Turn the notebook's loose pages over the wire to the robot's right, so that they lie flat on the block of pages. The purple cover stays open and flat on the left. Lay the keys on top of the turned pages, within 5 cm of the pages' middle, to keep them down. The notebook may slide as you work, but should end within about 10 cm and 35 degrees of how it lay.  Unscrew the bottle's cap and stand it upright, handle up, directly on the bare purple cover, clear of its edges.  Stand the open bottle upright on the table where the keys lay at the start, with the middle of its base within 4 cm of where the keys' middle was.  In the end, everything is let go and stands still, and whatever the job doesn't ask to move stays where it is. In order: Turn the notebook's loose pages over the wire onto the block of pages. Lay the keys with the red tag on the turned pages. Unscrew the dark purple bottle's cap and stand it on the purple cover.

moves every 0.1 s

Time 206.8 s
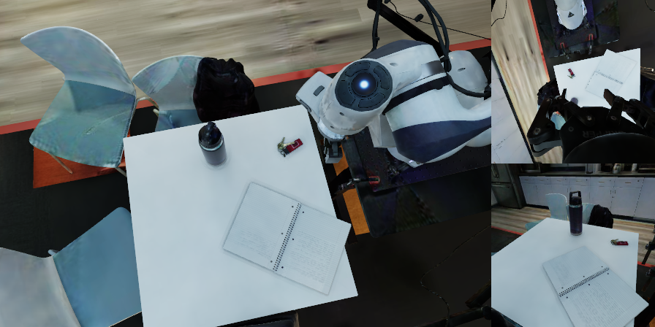C574 R543685322511597519503519402087e648611351

R503512492500496500500
R505524483500493501500
R507533476500490502500
R508539472500488502500
R509541472500487502500
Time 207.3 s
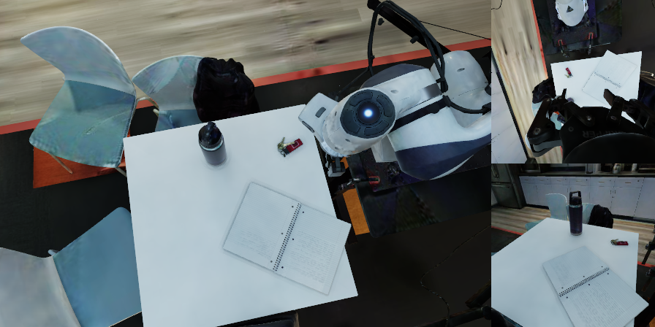C574 R545694316509597521511520403087e648611351

R509541472499486502500
R506529481499489501500
R506529481499489501493
R506530479499489502493
R506536475499487502495
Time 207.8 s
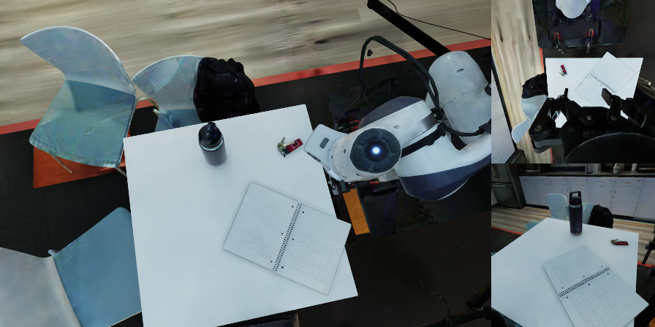C574 R548707307504598522523520405080e647611350

R506528480499490502500
R506530480499490501500
R505531478499489502500
R506535475500487502500
R505528480500489501500
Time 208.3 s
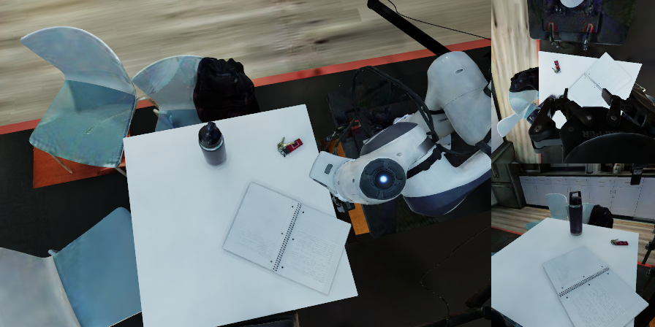C574 R551719299500598521534520408081e644611348

R505529480500489502495
R503531480500488502495
R504536477500487503500
R503528482501489502500
R504530481501489502500
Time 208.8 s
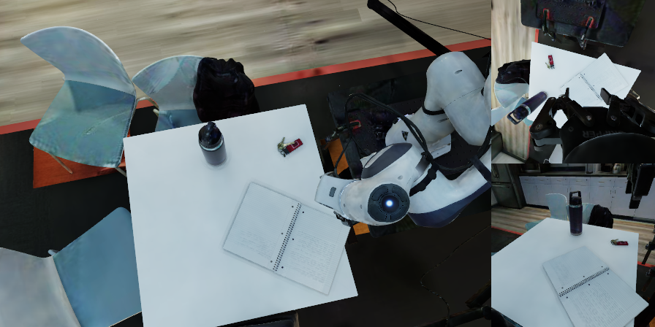C574 R554730291496598521546520413076e638610345

R503531478501489502500
R505536474500488502500
R504528480500491502500
R504530479500491502495
R504532477500490503495
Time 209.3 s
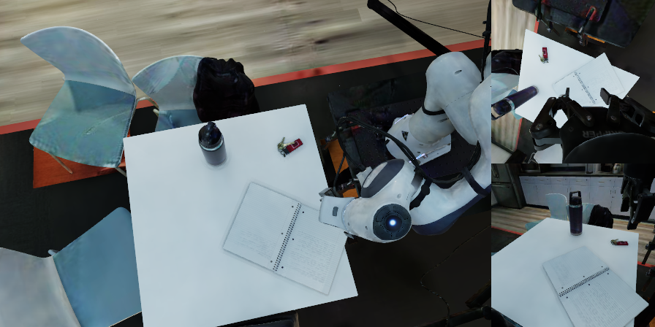C574 R556741283492598520556521420073e631611341

R505536473500489503500
R505529479500492502500
R506531478500492501500
R504532476500491502500
R505536471500489503500
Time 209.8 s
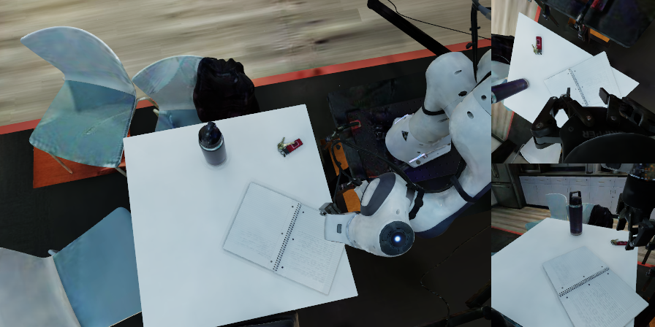C574 R559753276487597520566523428071e621612336

R504528475499492502500
R504530473499492501495
R502531470499491501495
R502536467499489502500
R501529472499492501500
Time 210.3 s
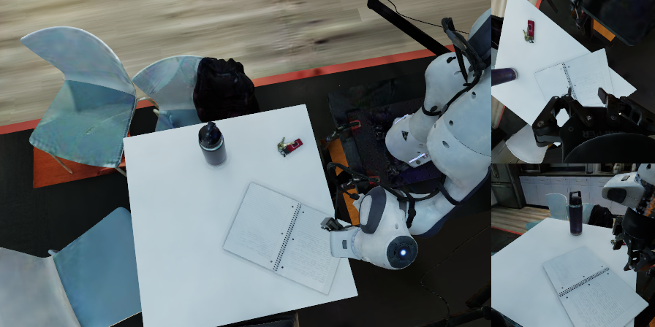C574 R562764268483597518574524437066e611616330

R502532471499492501500
R500533470500491501500
R500537467500490502500
R500530473499492501500
R500532472499492501495
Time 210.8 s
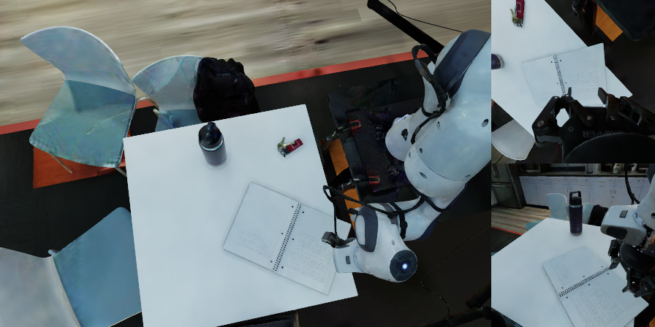C574 R565776260481597516581525447065e600623321

R500534471499491502495
R500538467499489503500
R500531472499492502500
R501534473499492502500
R500536473499491502500
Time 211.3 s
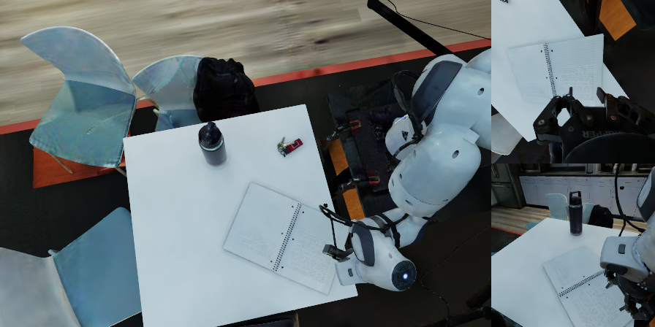C574 R568787253478597513586526457061e594631313

R500538472499490503500
R500532476499492502500
R501531479499495501500
R500527483499498501500
R499524486
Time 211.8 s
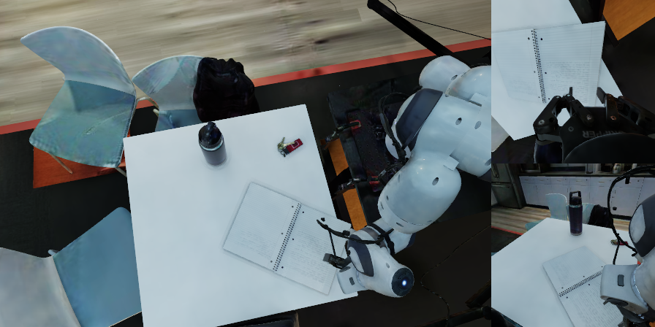C574 R570798247476596512589527464061e590640305

R498521488
R498518489
R497515489
R497513490
R497512490
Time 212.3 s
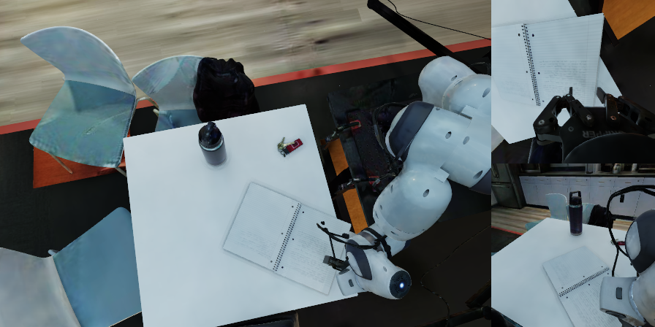C574 R571804246476596512589527464061e589644301

R497511491
R497511491
R497508492
R496505493
R496503493
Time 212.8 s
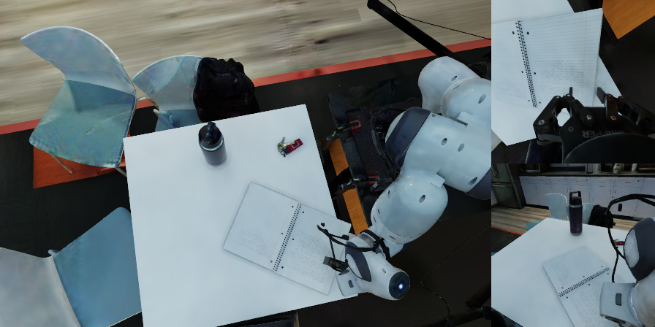C574 R572807245476596512589527464061e588647299

R495502494
R495501494
R496501495
R498501497
R499501498
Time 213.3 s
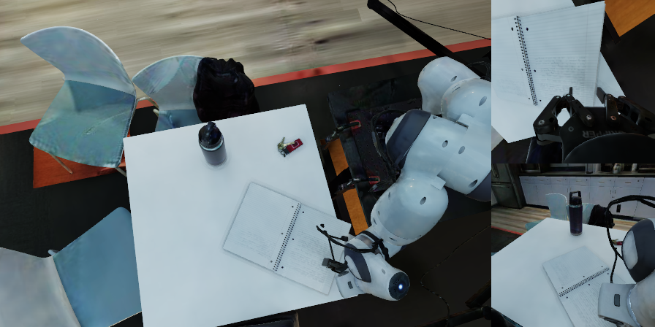C574 R571807243475596511589527464061e589647299

hold
hold
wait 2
R502501500500499500492
R505503499500499500492
R506505498500499500489
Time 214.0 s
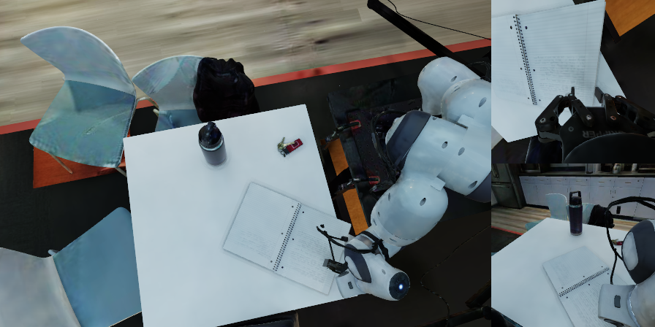C574 R571808243475596511589527464052e589648298

R508507497
R506506497
R503505498
R500504499
R499503500
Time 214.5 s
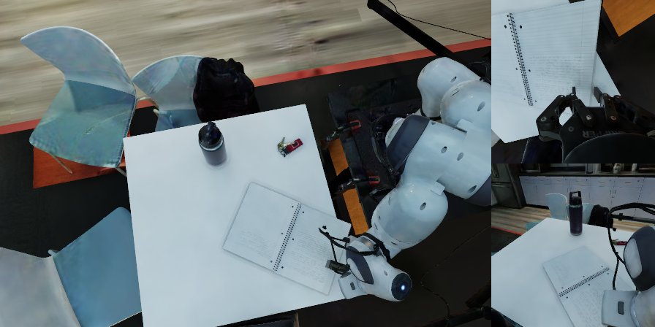C574 R573809243475596511589527465048e589649297

R499503500
R500504500
R500504499
R500504499
R500504499
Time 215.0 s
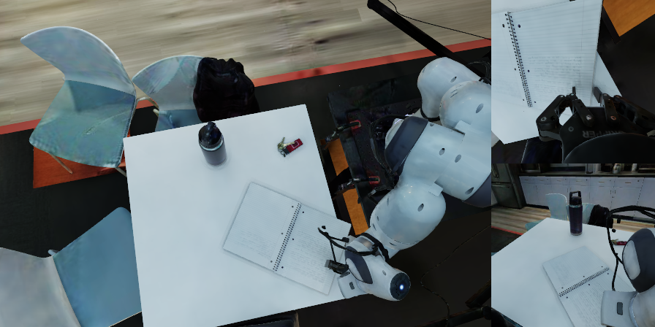C574 R573811243475596511589527465048e589650296

R500503499
R500502499
R500502500
R501502500
R501502500
R501502500
R501502500
R501502500
R501502500
R501502500
R501502500
R501502500
R501502500
R501502500500499500492
R500501501500499500492
R500501501500500500489
R498500503500500500495
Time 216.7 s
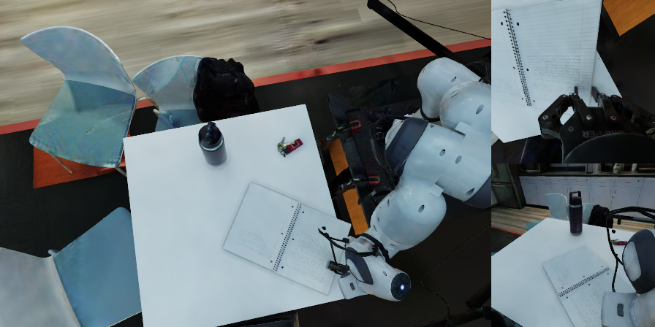C574 R573811242475596510590527465037e589650296

R497499504500500500494
R496498505
R496495506500500501495
R496492506
R496487508500500503500
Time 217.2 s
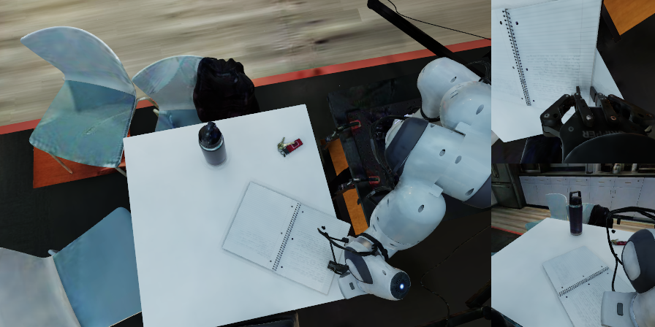C574 R573811242474596509590527465030e589650296

R497482510499499504500
R496476511499499504500
R496471512499499505500
R494466512499499505500
R493464512498499506500
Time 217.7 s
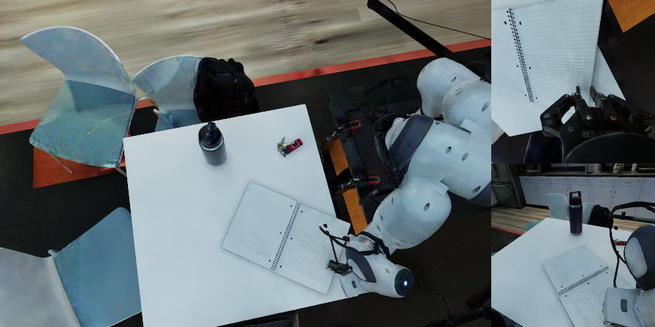C574 R572809242471596507589529465030e590648297

R493463513498499506500
R493464514498498506500
R493464514499498505500
R493465514499499505500
R492465514499499505500
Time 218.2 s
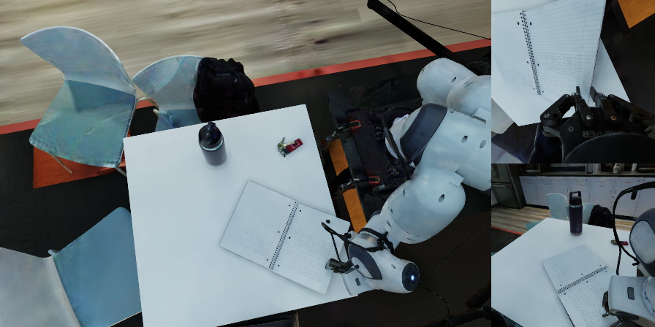C574 R569801243466594503588533466030e593642300

R492465515498499506500
R491466515498499506500
R491466516499499506500
R491467516499499505500
R490468516499499505500
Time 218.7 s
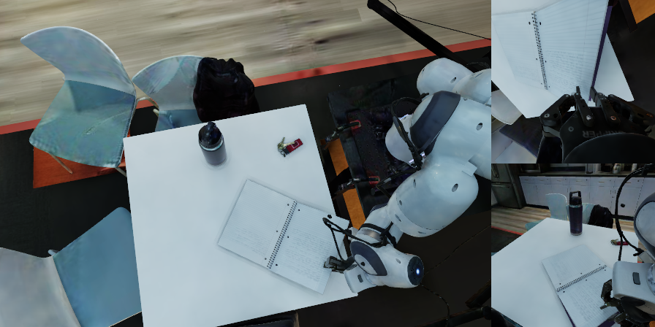C574 R566794244461592500587537467030e596637303

R486465518499498506500
R483462519498498507500
R477458522498498508500
R473455524499498508500
R467450526500499508500
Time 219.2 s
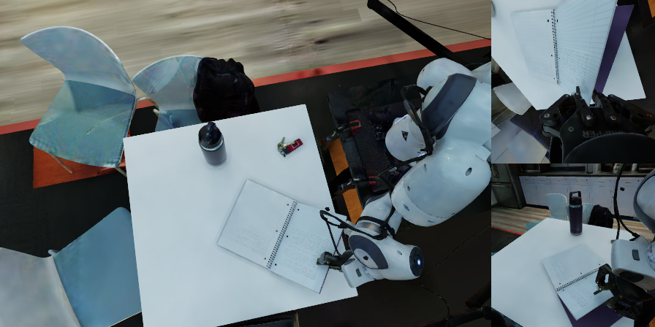C574 R557785247454589497584543468030e599631308

R464447528500499508500
R474457525501499506500
R486469521502498503500
R498480517502498501500
R503487514
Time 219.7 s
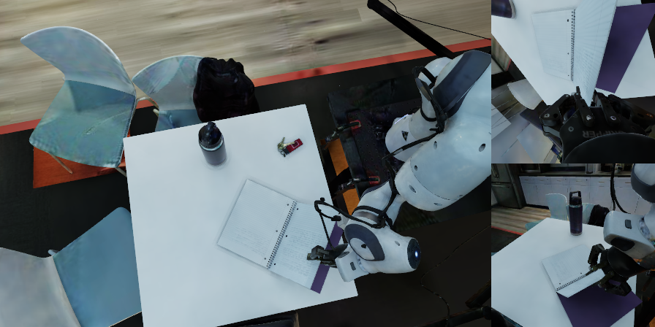C574 R549775250449586496582547467030e601626314

R504490513
R503489512
R502489510
R502491507
R502494504
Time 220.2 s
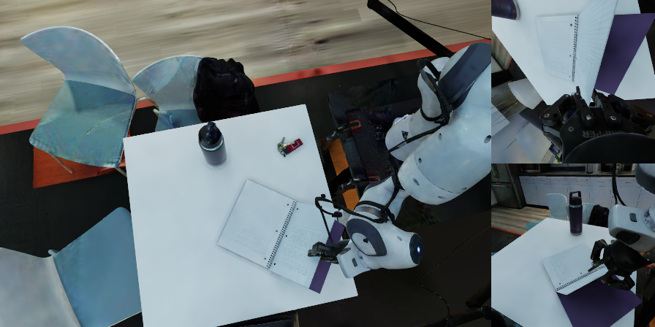C574 R549773253448586496582548469030e603624316

R502498501
hold
R500503499
R499503499
R499503499
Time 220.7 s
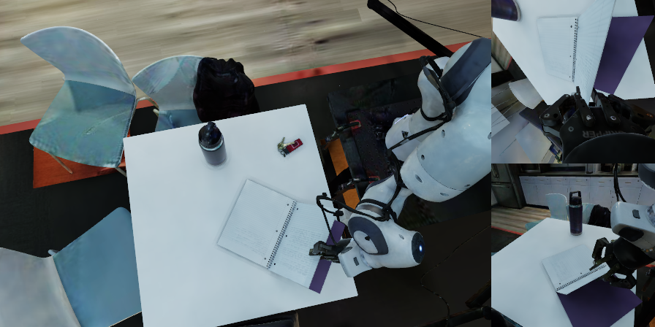C574 R550772253449586496582548469030e603623318

R499503499
R499503499
R499503499
R499503499
R499503499
R499503498
R498502498
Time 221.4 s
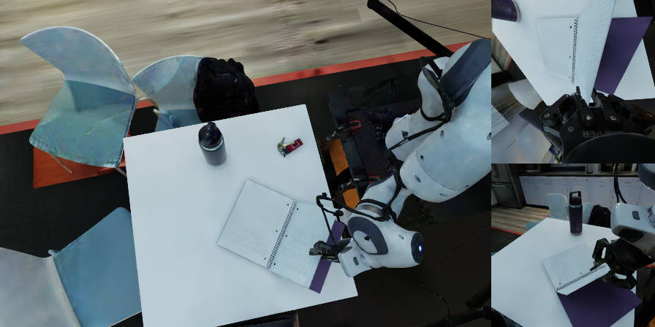C574 R550773254449586497582548469030e603623317

R498501498
R498500497
R498499498
R498499498
hold
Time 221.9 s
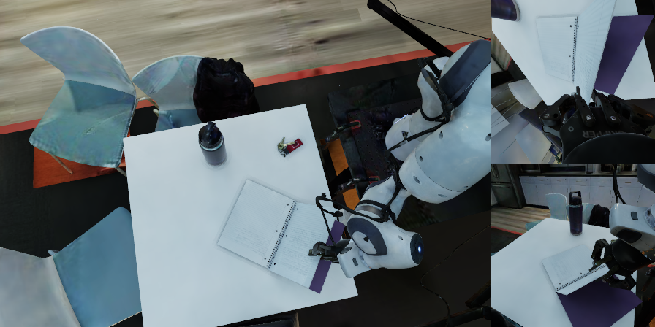C574 R549773253449586497582548469030e603624317

hold
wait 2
R490494508503504495500
R479488515507508489500
R468482521509510484500
R463476523510510482500
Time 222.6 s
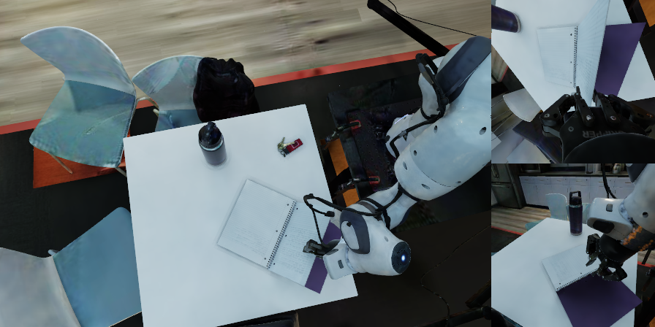C574 R544771256460592507585539464030e601624319

R461477527505507483495
R463479528501503484495
R467483529498501486500
R467490532496500486506
R468495532495499486506
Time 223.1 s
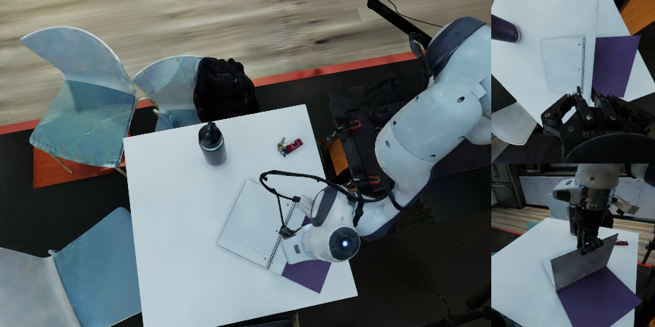C574 R529766267482598508589520459028e595624327

R468499531494499486500
R468507529494499485518
R468514527494499484518
R468519525493499484515
R476515515495499488505
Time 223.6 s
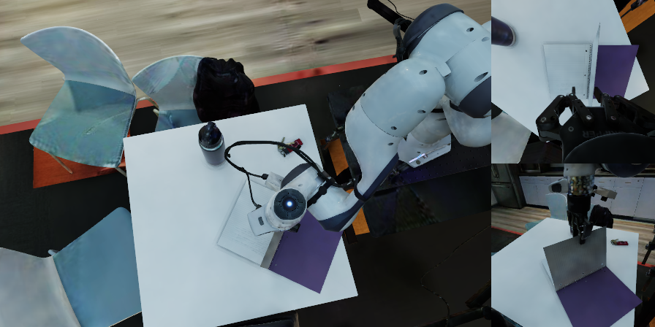C574 R517769279500600499591500459049e586627335

R476520512495499489521
R477524510496499489521
R474528511495499488519
R479522508497500490510
R479528507496500490517
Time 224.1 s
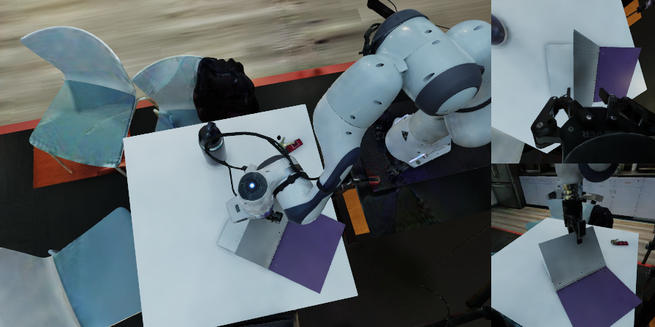C574 R508778285512599494590486460070e575636340

R481533504496500490516
R482537503496499490516
R483543503497500492509
R485547502498500495500
R489536501499500497500
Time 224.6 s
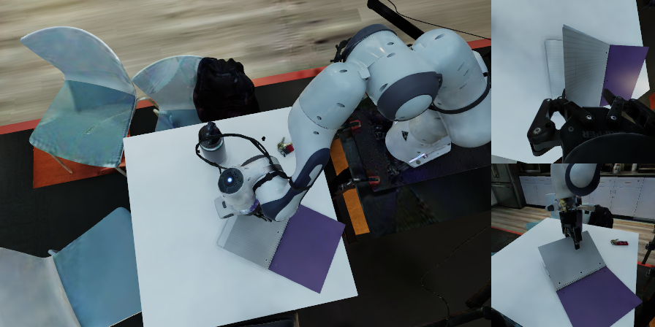C574 R504790286521597489589477461086e565648342

R491533501
R490531502
R491531502
R493532502
R495529501503499501500
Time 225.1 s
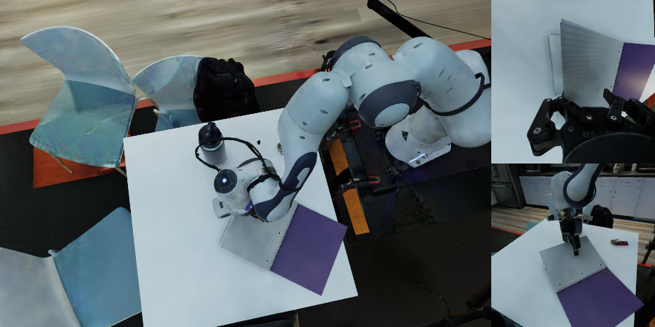C574 R502802287524596487588473460087e560658342

R495526500503499502500
R492519502503498502500
R488513503503498503500
R484508506504498503500
R482506508504498503500
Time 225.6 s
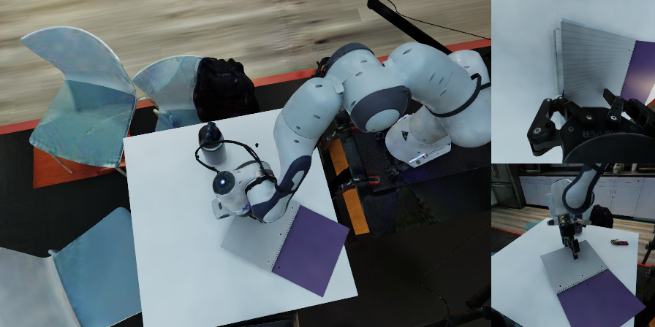C574 R501807286525596486587472460087e558663341

R483494509504498503500
R487484509504498502500
R496475506504498501500
R506468504504498501500
R515459501504498500500
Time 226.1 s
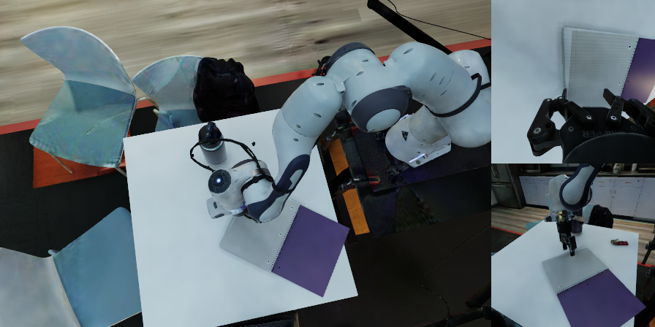C574 R497803286522597486588474461087e559661341

R524453499504498500500
R524462503505499499500
R521472507505500499500
R516483511504501499500
R513490511504502499500
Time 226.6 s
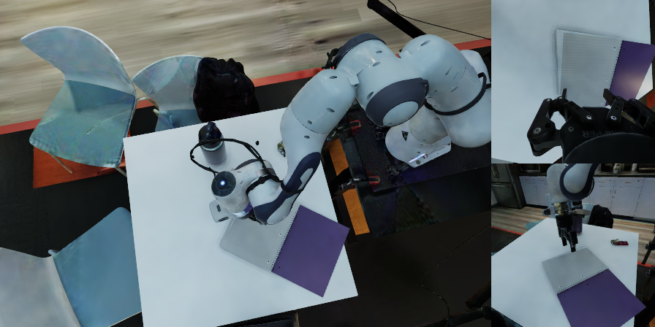C574 R500794284522597488590475463087e562654341

R511493510504502499500
R509493509503502499500
R507493508503501500500
R504493506
R502495505
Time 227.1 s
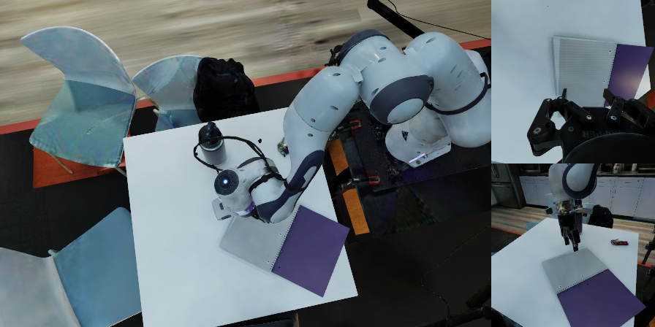C574 R503792285523597489589475461087e563651342

R501498503
R499501502
R499503501
R498504500
R498503499
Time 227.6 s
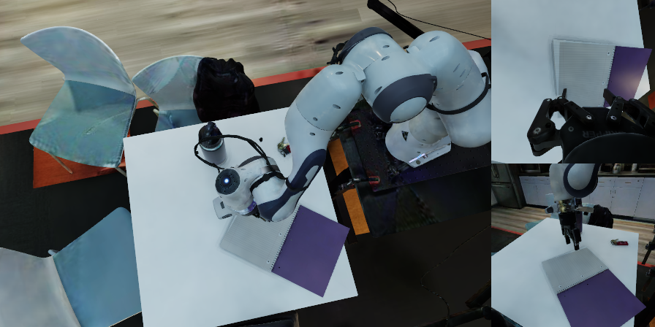C574 R503792287523597490589475461087e564650342

R498503498
R498503498
R498503498
R498503498
R498503498
R498502498
R498502498
R497502498
R497501499
R496501499
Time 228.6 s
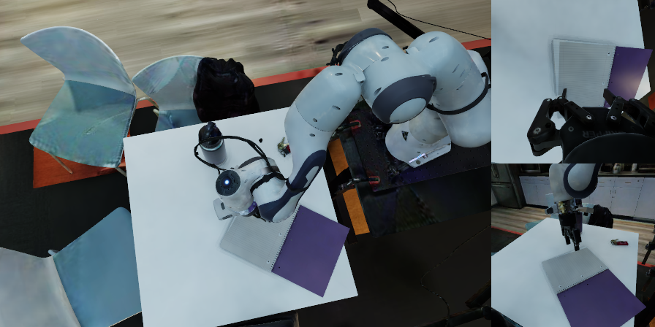C574 R503792286523597490589476461087e564650341

R497501499
R498500499
hold
hold
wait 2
R508498513501503501500
